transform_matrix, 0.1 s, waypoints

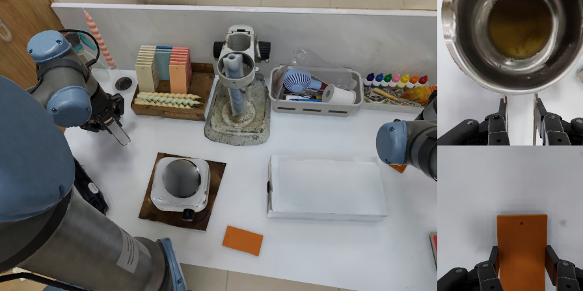R 465 -372 12, 0 0 -100, -57 -82 0, 49. L 452 429 52, 0 -1 -100, 76 -65 0, 30. Camera 81 -1 750, 43 15 -89, 15 -99 -9
right matrix: 0.822 -0.569 -0.004 0.465 -0.569 -0.822 0.000 -0.372 -0.003 0.003 -1.000 0.012; gripper: 0.049
left matrix: 0.651 0.759 -0.004 0.452 0.759 -0.651 -0.007 0.429 -0.008 0.001 -1.000 0.052; gripper: 0.030

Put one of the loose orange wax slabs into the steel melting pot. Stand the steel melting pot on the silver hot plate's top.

right matrix: 0.826 -0.564 -0.006 0.465 -0.564 -0.826 -0.002 -0.372 -0.004 0.005 -1.000 0.041; gripper: 0.008
left matrix: 0.658 0.753 0.000 0.452 0.753 -0.658 0.000 0.429 0.000 0.000 -1.000 0.080; gripper: 0.000
